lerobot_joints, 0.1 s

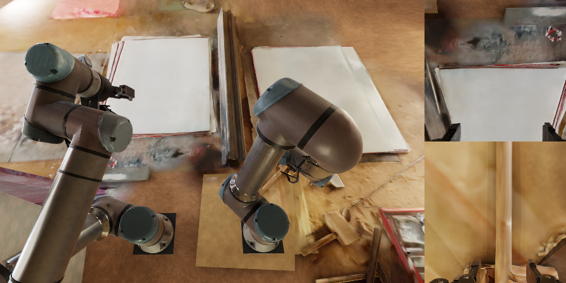R joints 43 -74 143 -155 -93 0, 316 -386 29, -9 2 -100, 72 69 -5, 54. L joints 72 -127 112 -101 -81 -15, 366 287 519, 49 0 -87, 0 100 0, 88. Camera -133 -41 1069, 51 2 -86, -1 -100 -2
{"right_j1.pos": 42.8, "right_j2.pos": -74.1, "right_j3.pos": 143.2, "right_j4.pos": -154.7, "right_j5.pos": -92.7, "right_j6.pos": -0.1, "right_grip.pos": 61, "left_j1.pos": 72.4, "left_j2.pos": -127.4, "left_j3.pos": 111.6, "left_j4.pos": -101.4, "left_j5.pos": -81.2, "left_j6.pos": -15.0, "left_grip.pos": 100}

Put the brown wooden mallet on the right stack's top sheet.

{"right_j1.pos": 42.8, "right_j2.pos": -68.6, "right_j3.pos": 145.1, "right_j4.pos": -162.1, "right_j5.pos": -92.6, "right_j6.pos": 0.0, "right_grip.pos": 61, "left_j1.pos": 72.4, "left_j2.pos": -127.4, "left_j3.pos": 111.6, "left_j4.pos": -101.4, "left_j5.pos": -81.2, "left_j6.pos": -15.0, "left_grip.pos": 100}
